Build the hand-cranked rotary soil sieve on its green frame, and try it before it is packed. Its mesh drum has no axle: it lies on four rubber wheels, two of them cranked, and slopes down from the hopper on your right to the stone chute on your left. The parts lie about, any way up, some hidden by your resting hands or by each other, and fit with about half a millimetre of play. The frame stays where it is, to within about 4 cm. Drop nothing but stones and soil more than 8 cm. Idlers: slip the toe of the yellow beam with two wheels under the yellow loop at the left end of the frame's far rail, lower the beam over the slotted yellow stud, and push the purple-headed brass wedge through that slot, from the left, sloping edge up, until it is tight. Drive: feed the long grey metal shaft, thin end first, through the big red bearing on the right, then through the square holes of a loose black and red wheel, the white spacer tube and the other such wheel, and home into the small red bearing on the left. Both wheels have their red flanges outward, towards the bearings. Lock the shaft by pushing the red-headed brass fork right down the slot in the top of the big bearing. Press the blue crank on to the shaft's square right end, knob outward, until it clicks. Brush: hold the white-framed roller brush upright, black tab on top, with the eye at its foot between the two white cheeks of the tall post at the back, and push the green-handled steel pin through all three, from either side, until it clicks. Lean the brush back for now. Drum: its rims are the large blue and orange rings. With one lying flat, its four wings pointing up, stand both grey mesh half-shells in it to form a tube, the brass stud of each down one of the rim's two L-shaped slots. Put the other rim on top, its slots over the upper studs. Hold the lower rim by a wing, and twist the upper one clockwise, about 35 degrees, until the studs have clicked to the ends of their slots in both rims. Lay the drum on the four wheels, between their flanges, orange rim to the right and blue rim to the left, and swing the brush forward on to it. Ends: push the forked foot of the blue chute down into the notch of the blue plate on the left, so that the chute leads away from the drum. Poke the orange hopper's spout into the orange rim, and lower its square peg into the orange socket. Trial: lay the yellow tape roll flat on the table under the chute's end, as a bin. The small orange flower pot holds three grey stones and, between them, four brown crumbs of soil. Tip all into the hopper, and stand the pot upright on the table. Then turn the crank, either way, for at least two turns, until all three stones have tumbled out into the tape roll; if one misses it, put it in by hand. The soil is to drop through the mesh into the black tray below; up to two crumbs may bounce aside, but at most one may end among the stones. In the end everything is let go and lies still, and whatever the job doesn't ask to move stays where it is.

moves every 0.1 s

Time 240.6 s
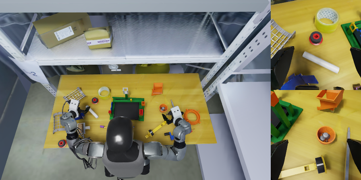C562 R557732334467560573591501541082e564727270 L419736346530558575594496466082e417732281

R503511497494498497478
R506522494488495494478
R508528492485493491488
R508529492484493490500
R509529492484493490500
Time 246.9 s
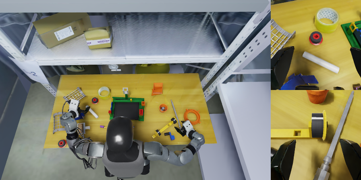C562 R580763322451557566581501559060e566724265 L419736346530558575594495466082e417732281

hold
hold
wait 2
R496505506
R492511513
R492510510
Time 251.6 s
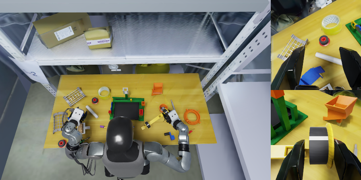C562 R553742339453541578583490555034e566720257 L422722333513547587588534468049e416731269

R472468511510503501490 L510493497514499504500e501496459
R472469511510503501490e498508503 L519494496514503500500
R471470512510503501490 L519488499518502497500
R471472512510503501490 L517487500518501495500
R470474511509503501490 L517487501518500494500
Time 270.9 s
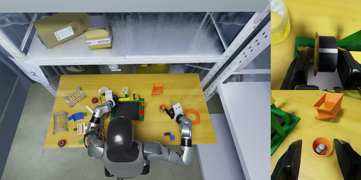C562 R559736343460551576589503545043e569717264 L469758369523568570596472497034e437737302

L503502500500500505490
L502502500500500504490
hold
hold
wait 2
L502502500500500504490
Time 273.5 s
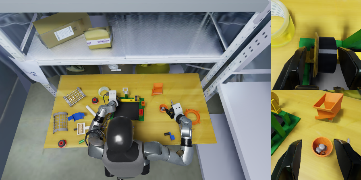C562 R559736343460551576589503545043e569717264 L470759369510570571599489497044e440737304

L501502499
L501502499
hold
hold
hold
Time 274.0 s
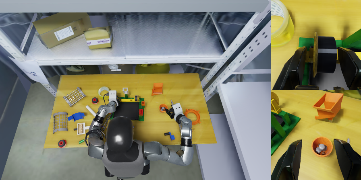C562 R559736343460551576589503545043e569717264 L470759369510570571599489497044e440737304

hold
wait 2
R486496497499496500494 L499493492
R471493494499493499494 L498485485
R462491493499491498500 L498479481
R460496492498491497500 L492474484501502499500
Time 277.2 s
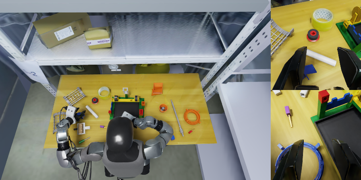C562 R480749324431565531542501591038e550728302 L417736338535551578592495462044e412723262

R461516491499490497500 L496498500
R475513495500494496500 L496498500
R475515495500494496500 L496498500
R470516494500492497500 L496498500
R462517492500490497500 L496498500
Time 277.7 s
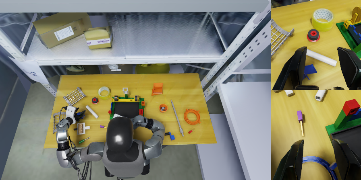C562 R467755321430568523532501595038e538730307 L417736338535551578592495462044e412723262

R474513494501493497500 L496498500
R476515494501493498500 L497499499
R474515494501492498500
R471515494501492499500
R476513494501493498500
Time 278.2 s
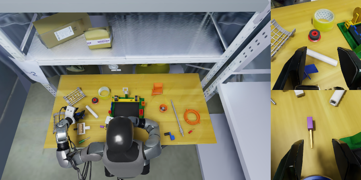C562 R456762319431570515524502597038e530731309 L416735338534551579593496462044e412723261

R482510495502495499500
R486508496502495499500
R488508496502496500500
R489507497502496500500
R490505497502497501500
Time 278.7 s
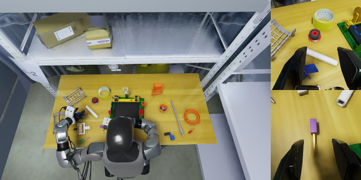C562 R452767318431571514521502598038e526731309 L416736338534551579593496462044e412722261

R492503496502497500500
R492502496502497501500
R492503496501497501500
R492503497501497501500
R493503497502497501500
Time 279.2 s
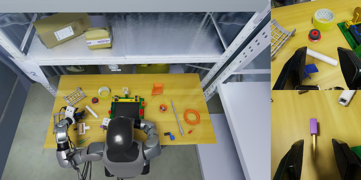C562 R451769319431571513520502598038e525731309 L416736338534551579593496462044e412722261

R493501496502497501500
R494498496502498501500
R495498496
R494497495
R494496495501497501500
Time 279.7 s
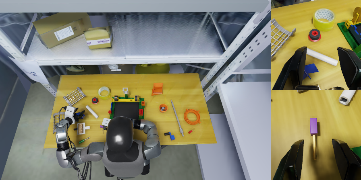C562 R451770319431571513521502598038e525732308 L416736338534551579593496462044e412722261

R494496495501497501500
R495497496502497500500
R495497497502497500500
R495497497502497500500
R495497496502497501500
R495497496502498501500
R495496496502498501500
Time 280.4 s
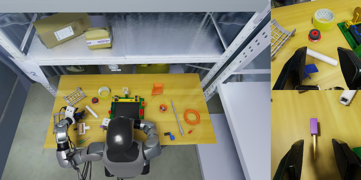C562 R451770319431571513520502598038e525732308 L416736338534551579593496462044e412722261

R495496496502497500500
R495496496502497500500
R495496496501497501500
R494496496501497501500
R494496496501498501500
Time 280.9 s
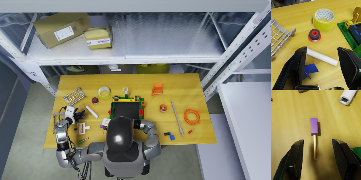C562 R451770319431571513520502598038e526732308 L416736338534551579593496462044e413723261

R495497497
R494496497502498501500
R495496497502497501500
R495496496502497501500
R506487498502500501500 L508510492500498500509
R517479501502503502500 L515519483500497500509
R524472501502505503500 L521525478501496501505
R514478498502502503500 L515515486501497501500
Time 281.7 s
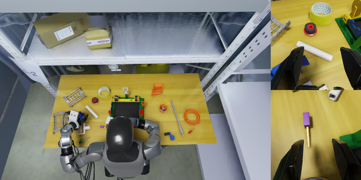C562 R458765320431570518526501596038e531731308 L421742332531551580594496466053e417728254

R514477498502502502500 L516515486501497502500
R519476501502503502500 L518521482501496501500
R526472502502504503500 L522527477501496501500
R515479500502502503500 L516516486
R515479499502502503500 L517515487501498501500
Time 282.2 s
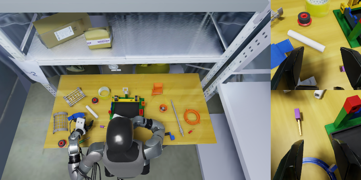C562 R468757323431568524534500594038e540730306 L428750325525550583596498472053e427732244

R520478501502504502500 L520520483500497500500
R527474502502505502500 L524527477500495500500
R516481500502503502500 L518517485
R516481500502503502500 L519516486502499501500
R521480501502504502500 L522519483502498500500
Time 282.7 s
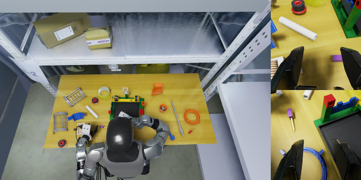C562 R479749325432566532543500591038e547727304 L435759317519550584598499479053e438732236

R529477503502505503500 L526526477501496499500e531487478
R517483501501503503500e520485493 L520517486e518490486
R517483501502503503500e520484491 L517512491501499499500
R522482502501504503500 L514511493
R529480504502506503500 L514514489500498499500
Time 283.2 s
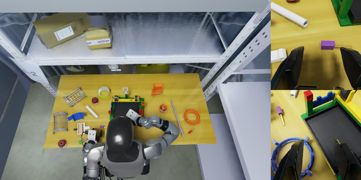C562 R490743327435565539551499586038e558721300 L440766312515550585598500483053e447729231

R530478506503507504500 L511511494
R531479506503507504500 L508508497
R532480508503507504500 L506506500
R534481510504508504500 L506505500
R537483512505509503500 L506504501
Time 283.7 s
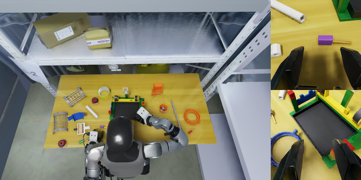C562 R507736330437562547562502579038e568716285 L442769311514550586599502483053e449729230

R538484513505510503500 L506504500
R540486514505510502500 L506503500
R542490514505511502500 L505502499
R543492514505511502500 L505501500
R543494514505511502500 L505501500
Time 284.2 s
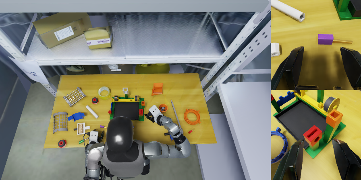C562 R524733334443558558572502569038e569717273 L442770311514550586599502483053e449729231

R544495514505511501500 L505500499
R544497512504511502500 L505500499
R544499512504511502500 L505500499
R543501511503510502500 L505500499
R541502510503510501500 L505500499
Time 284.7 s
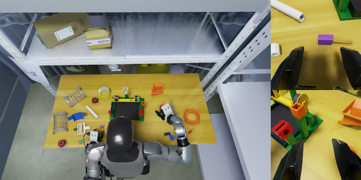C562 R542733339451554568582503557038e569717266 L442770312514550586599502483053e449730231

R529502507502507501500 L505500499
R524502506502506501500 L505500499
R521503505501505501500 L505500499
R521505504501505501500 L505500499e497497499
R517505503501505501500 L503500499e496497499
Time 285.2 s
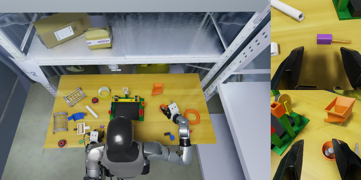C562 R552734342456552573587503550038e569717265 L443771311514550585599501483053e449729231

R514505502500504500500 L503500500
R511504502 L502500500
R510504501499502500500 L502500500
R509504501500502500500 L502500500
R508503502
